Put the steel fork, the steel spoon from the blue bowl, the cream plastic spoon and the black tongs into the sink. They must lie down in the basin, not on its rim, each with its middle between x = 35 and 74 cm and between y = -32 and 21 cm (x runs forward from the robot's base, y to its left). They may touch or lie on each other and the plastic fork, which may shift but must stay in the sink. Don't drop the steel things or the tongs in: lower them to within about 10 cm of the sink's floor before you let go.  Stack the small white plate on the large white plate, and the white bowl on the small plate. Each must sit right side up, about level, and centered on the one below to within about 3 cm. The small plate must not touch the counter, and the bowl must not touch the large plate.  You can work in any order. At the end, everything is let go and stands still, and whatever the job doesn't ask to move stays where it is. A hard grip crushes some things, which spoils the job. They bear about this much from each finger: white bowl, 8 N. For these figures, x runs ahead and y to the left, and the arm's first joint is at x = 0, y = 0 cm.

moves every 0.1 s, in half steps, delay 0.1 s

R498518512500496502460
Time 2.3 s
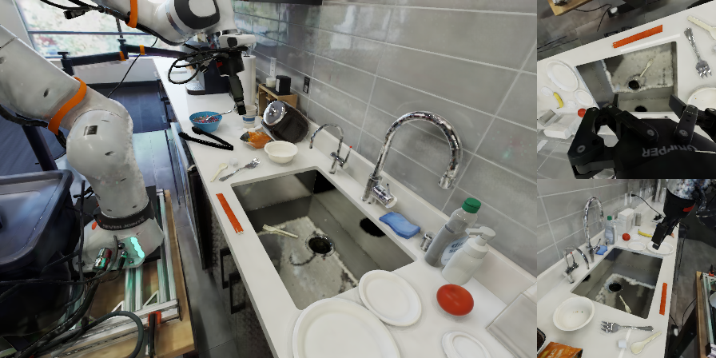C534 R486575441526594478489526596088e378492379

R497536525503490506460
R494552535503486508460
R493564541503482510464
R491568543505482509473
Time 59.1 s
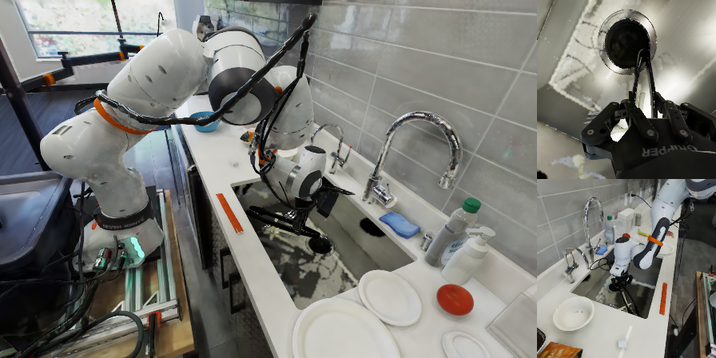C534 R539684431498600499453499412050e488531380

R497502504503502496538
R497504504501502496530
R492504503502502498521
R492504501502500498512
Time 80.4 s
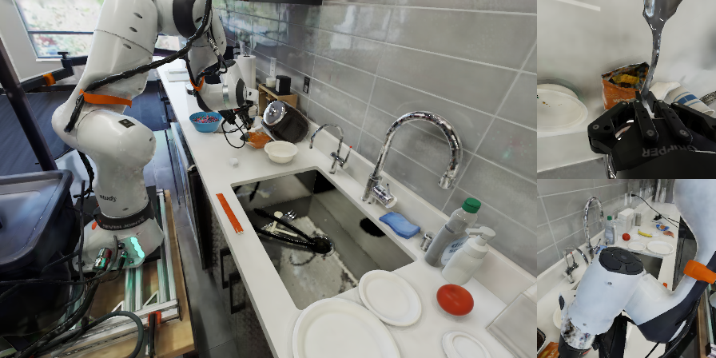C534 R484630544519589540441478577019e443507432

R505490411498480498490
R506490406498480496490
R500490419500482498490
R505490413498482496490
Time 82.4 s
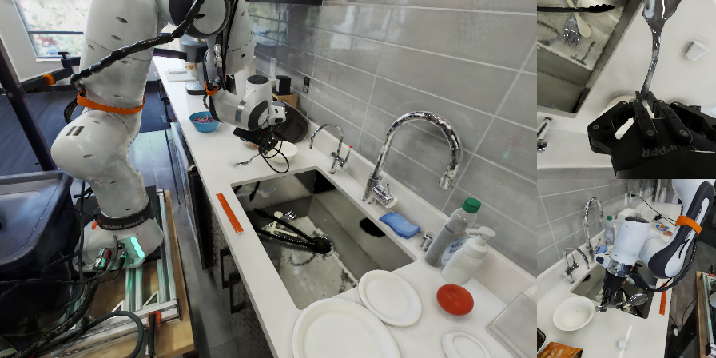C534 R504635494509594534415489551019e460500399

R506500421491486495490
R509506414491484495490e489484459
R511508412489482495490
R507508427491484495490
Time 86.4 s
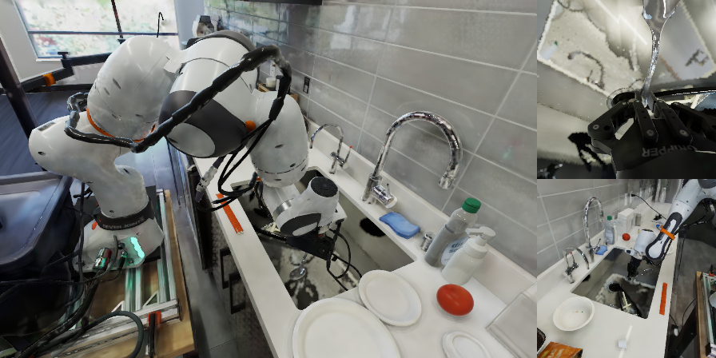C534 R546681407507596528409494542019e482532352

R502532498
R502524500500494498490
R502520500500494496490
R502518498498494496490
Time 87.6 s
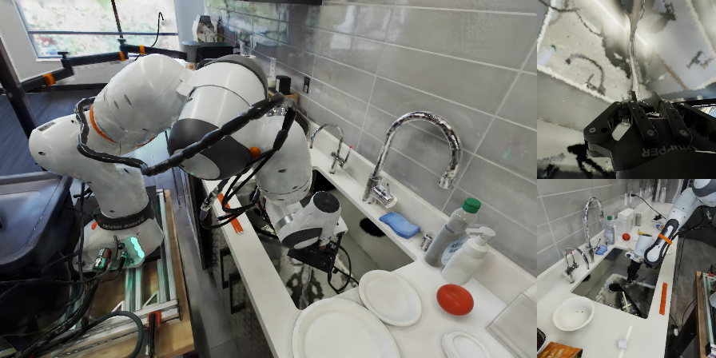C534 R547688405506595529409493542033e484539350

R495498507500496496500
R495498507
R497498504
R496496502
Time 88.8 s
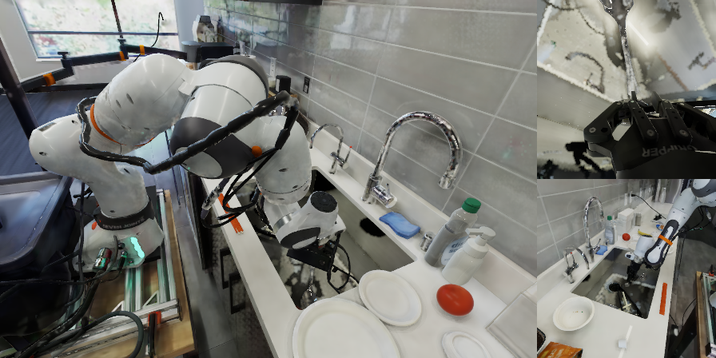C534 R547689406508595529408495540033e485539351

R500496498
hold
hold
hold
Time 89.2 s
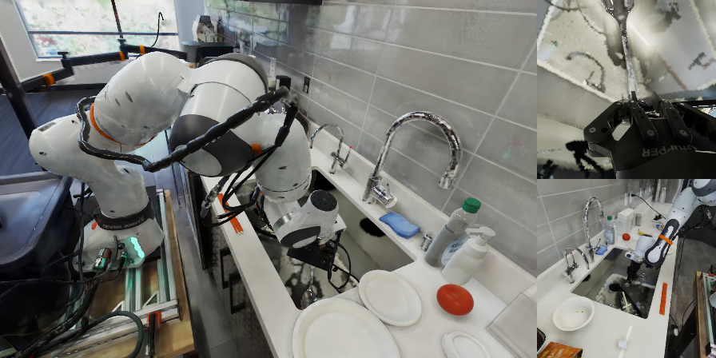C534 R547688406508595529408496540033e484537351

hold
R502458486496498499500
R508416471494496497500
R516390437489492493500
R521380409483488492500
R520384387477484493500
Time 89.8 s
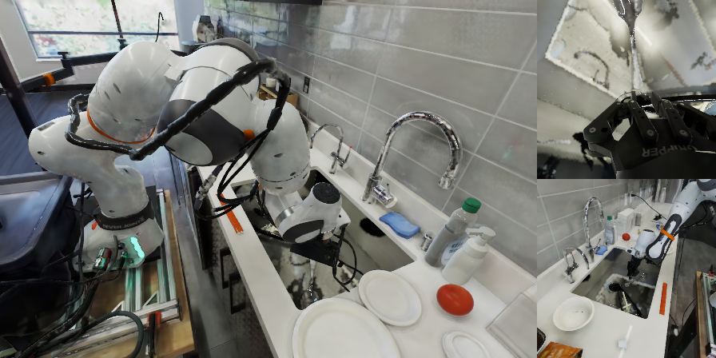C534 R551676400512596526408501539033e479530349

R517390381475482491500
R518394385475480491500
R520396389477480491500
R523396390477480491500
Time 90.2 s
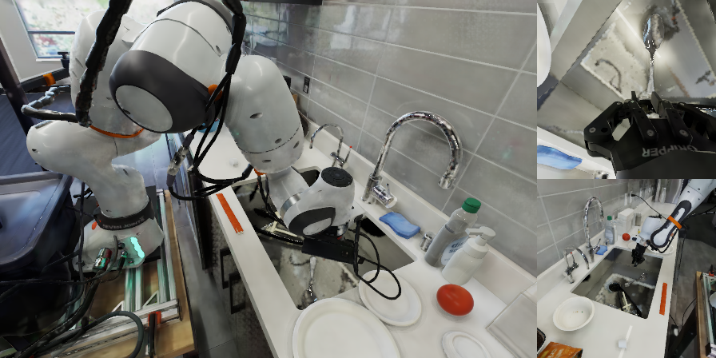C534 R556660381517597516406511532033e470518347

R524396388477480491500
R523406396477480491500
R520416405479482491500
R518436421479484493500
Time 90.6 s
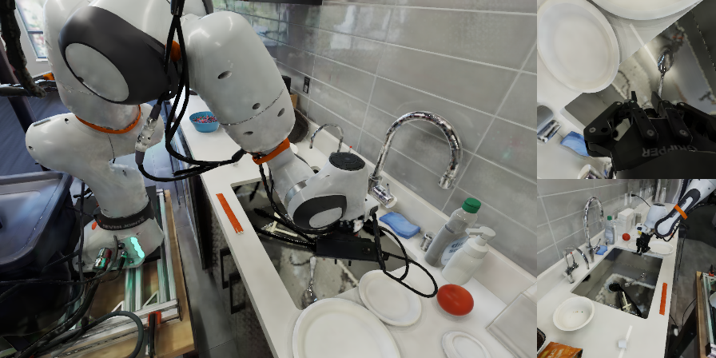C534 R560646365522597507405520522033e462510347

R516452434481484494500
R511472460488488498500
R511484462490490497500
R513492462492492499500
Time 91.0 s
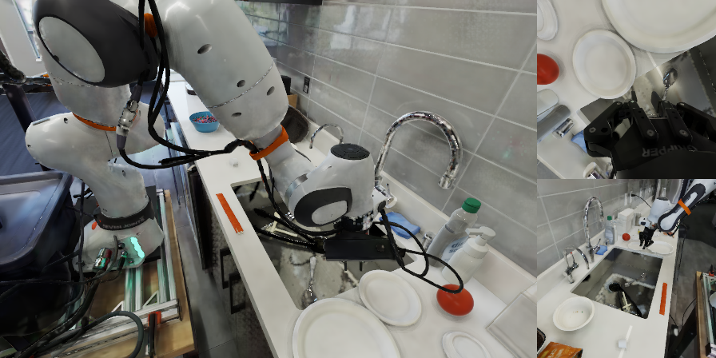C534 R562641357525597501404525516033e458506347

R517494458492492499500
R518494466494494499500
R520498469496494499500
R523504475496496497500
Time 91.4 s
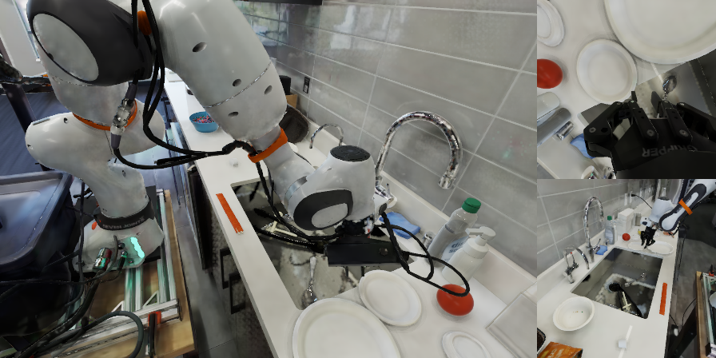C534 R561641353526597499404526513033e457506347

R523508477496496497500
R526510479498496496500
R530512482498496496500
R532514486500496496500
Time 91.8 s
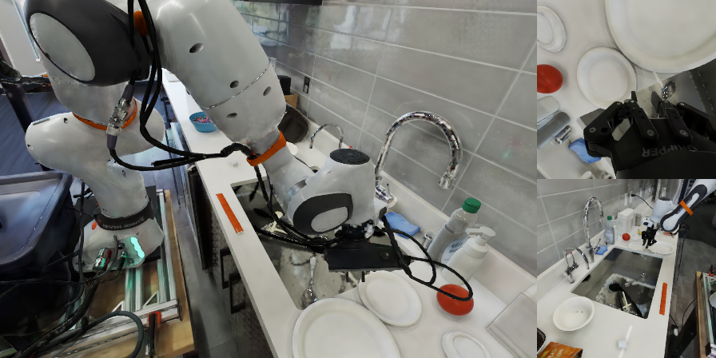C534 R561642349525597497404526512033e457506346

R535514492499496494500
R534512496501496496500
R532510500501498496500
R532508502
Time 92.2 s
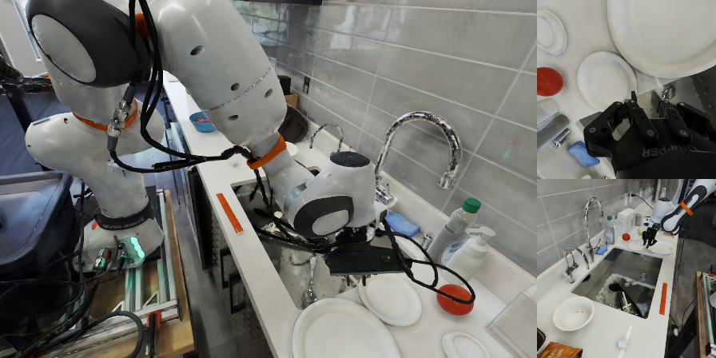C534 R561643348525597496404526511033e458507346

R531506502
R531506502
R526506501
R518508500
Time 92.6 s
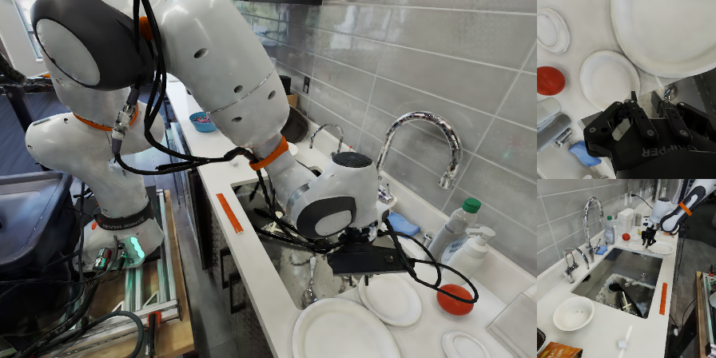C534 R564643348527596496404527510033e459508346

R510506499
R504502500
hold
R498496500
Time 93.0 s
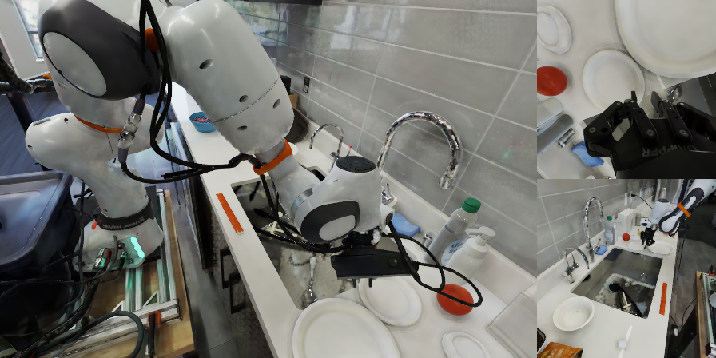C534 R565644348527596497404527511033e460510345

R496496500
R496496500
R496496500
R496496500
R496496500
R496496500
R496496500
R496496500
R496496500
R496498500
R494498501
R494500501
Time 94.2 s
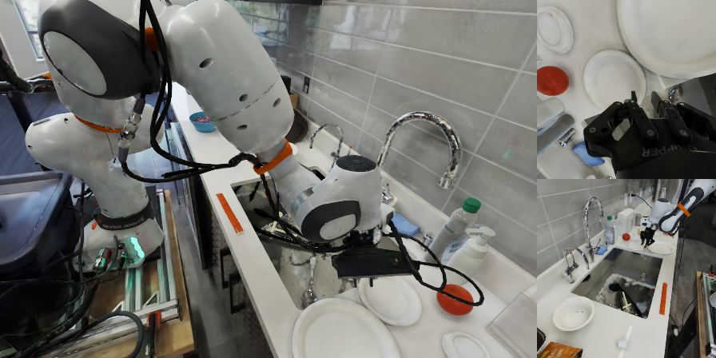C534 R566643348528596497404528510033e460510345

R494500501
R496500500
hold
hold
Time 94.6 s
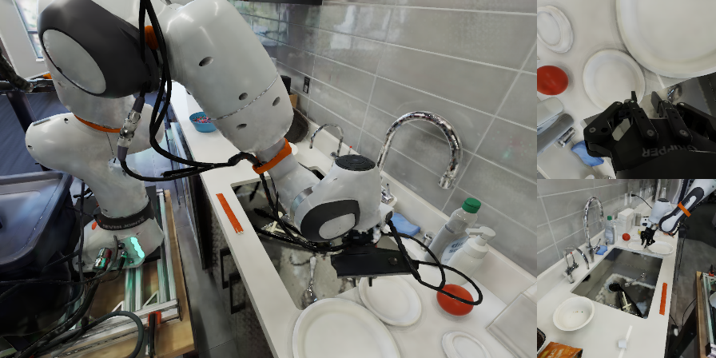C534 R565643348527596497404528510033e460509345

hold
R501516496
R503532494
R505542493
R508546497
R512542502
R516536502
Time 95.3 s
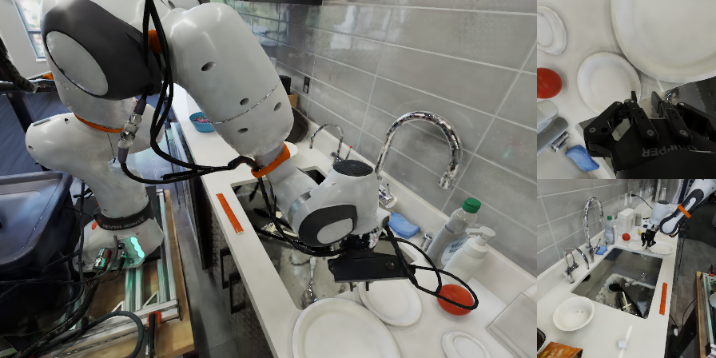C534 R563647347526596496404526509033e461510345

R518530502503504496500
R522526501503504496500
R522526501503504496500
R522526501
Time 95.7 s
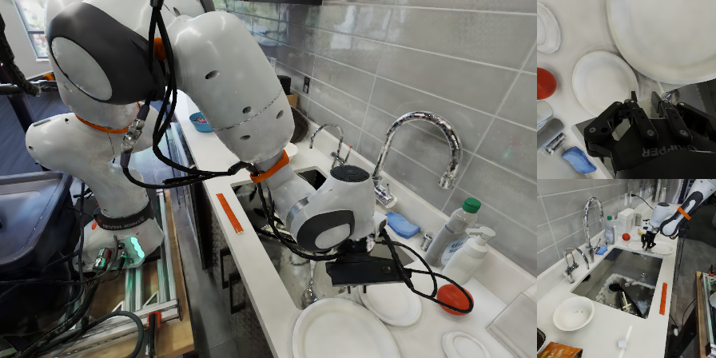C534 R563649347526596496404527508033e462512345

R522526499
R522528499
R522524499502504498486
R522522501502504498486
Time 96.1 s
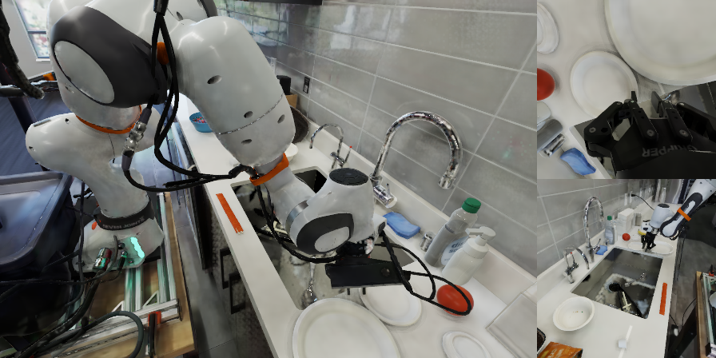C534 R563651347526596497404527508030e463512345

R522518501502504498489
R522516501
R520516499
R520518499
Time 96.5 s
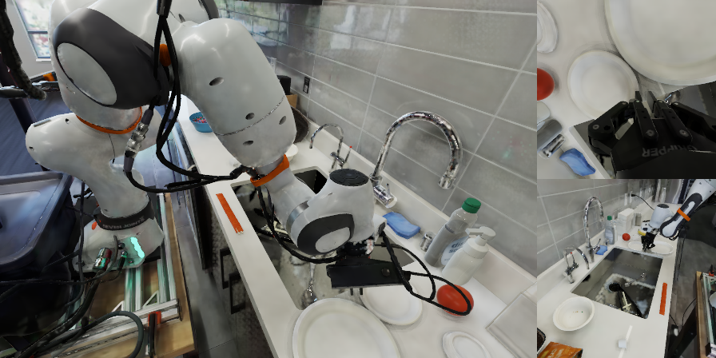C534 R563651347527596496404527509018e464513344

R518516500
R514514500
R508508501
R500500500
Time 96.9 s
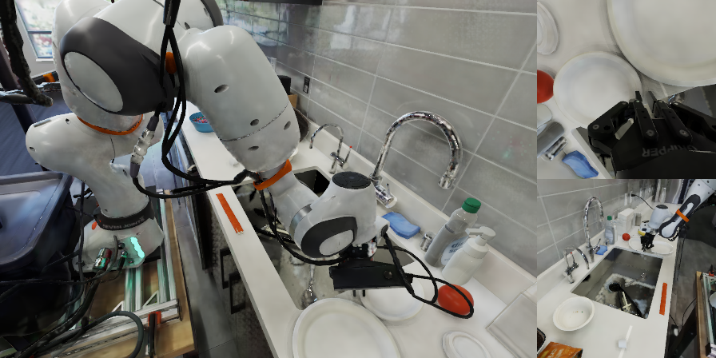C534 R565652347527596496404527510018e465514344

hold
hold
hold
hold
R496500500500500500482
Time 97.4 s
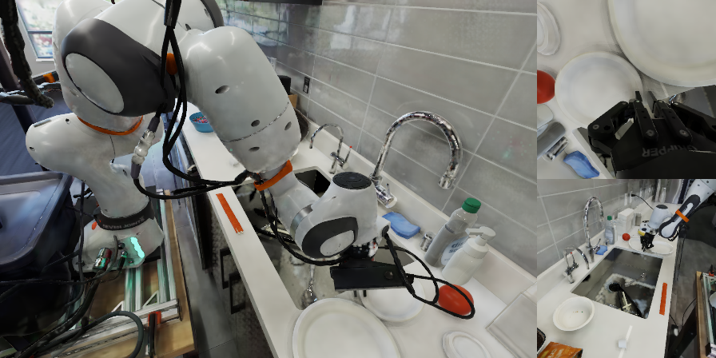C534 R565652347527596496404528510018e465515344

R496500500500500500482
R496500500500500500485
R494502501500500502494
R492502499
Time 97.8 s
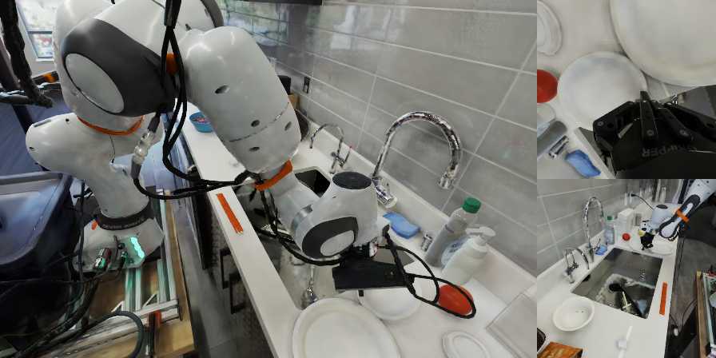C534 R566652347528596497405528510000e465514344

R492502499
R492502499
R492502501
R492502499
R492502499
R492502499
R496496502
R499490506
R501468508497502494500
R503446508497506488500
R505416507495510476500
R506390503492514467500
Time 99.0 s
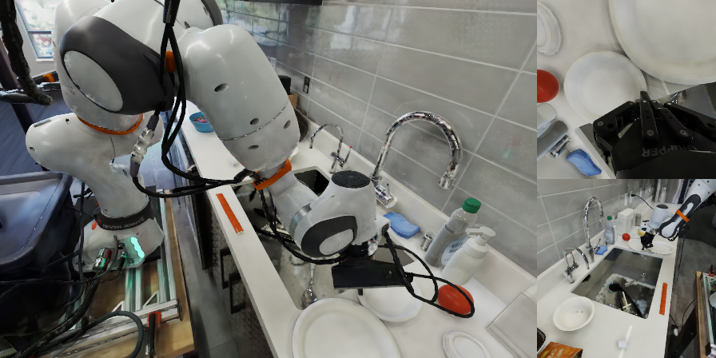C534 R566650348531595497406531513000e464512347

R504374500491516461500
R500368502491516461500
R499390508494512470500
R498420512496508480500
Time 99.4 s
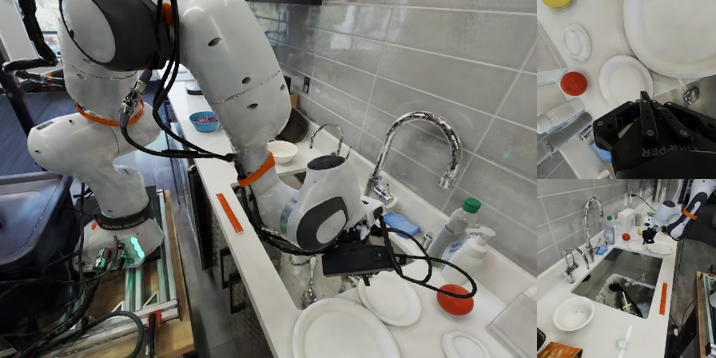C534 R567636346546588490414547518000e462505356

R500448516499504490500
R502468514501500494500
R503476512
R503480508
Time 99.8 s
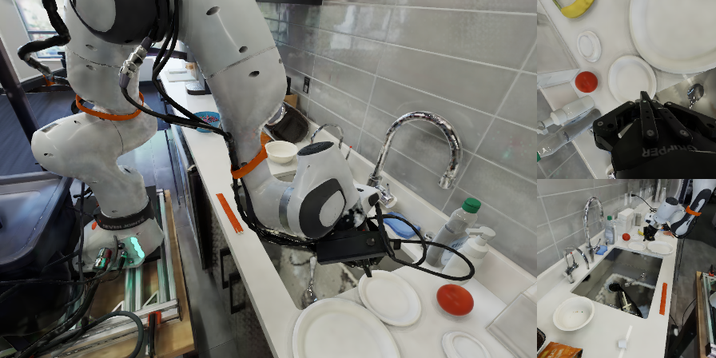C534 R566633347548587488415550519000e461502362

R505478507
R503480508
R502484504
R500490504
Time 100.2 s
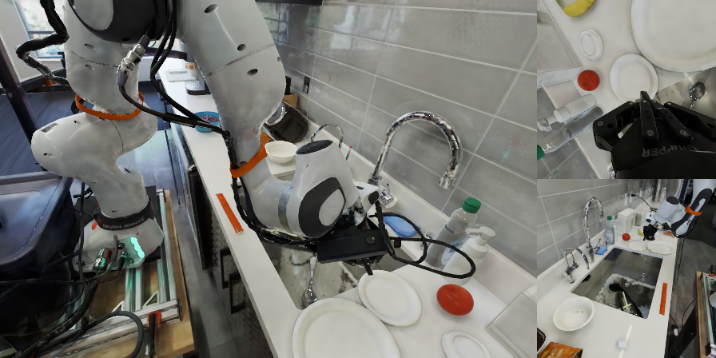C534 R567630348550586489416551519000e460501362

R498496502
hold
hold
hold
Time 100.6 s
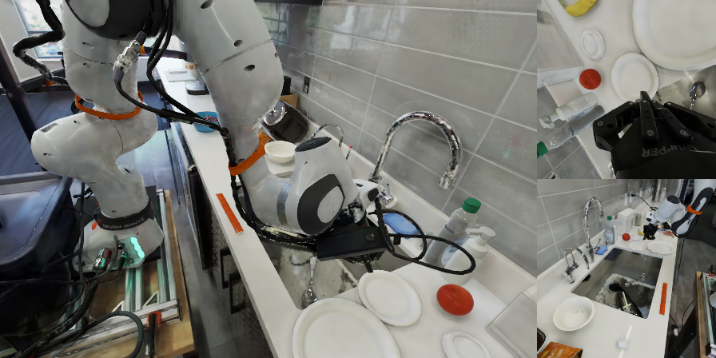C534 R567630348550586489416551519000e459501362

hold
hold
hold
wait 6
R502522498501496510532
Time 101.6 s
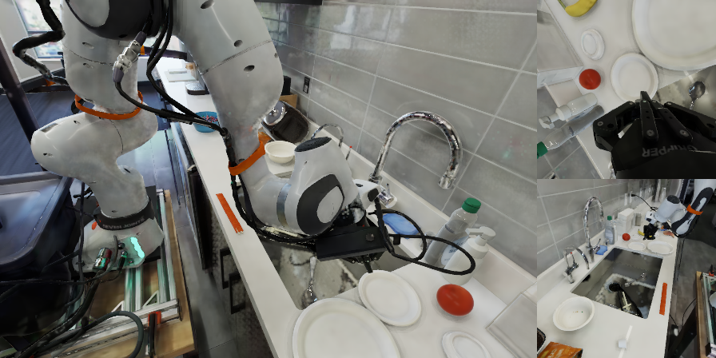C534 R567630348550586489416551519000e459501361

R502542498502492520532
R499542494502494520529
R497550494503492522520
R499550494503492522512
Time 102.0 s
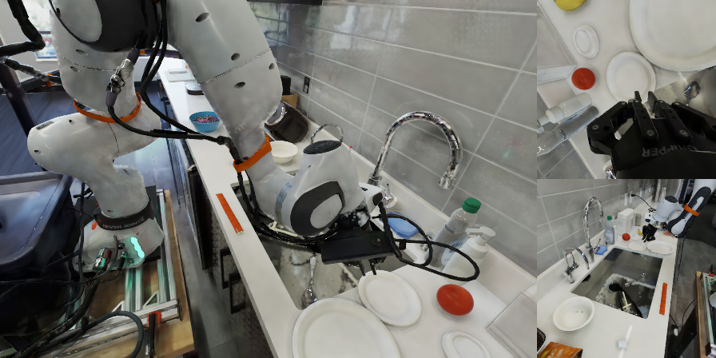C534 R566634348544589492412545516029e458503355

R505548495503492522500
R511534495502494516500
R515530494502494514500
R515528492500496512500
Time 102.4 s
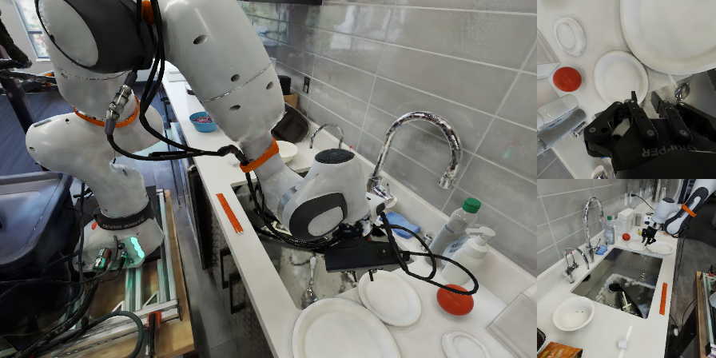C534 R565639348537593495408537513033e459506350

R515526492500496512500
R513526494500498512500
R513524494502498514500
R513524492502498514500
